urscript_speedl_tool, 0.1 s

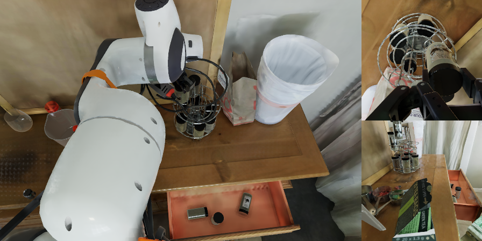R 0 612 474, 16 97 16, -72 0 69, 44. Camera 896, 0 87 49, 100 0 0

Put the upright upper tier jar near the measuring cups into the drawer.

speedl(in_tool([-0.009, 0.000, -0.033, 0.00, 0.00, 0.00]), a=5)
rq_move(243)
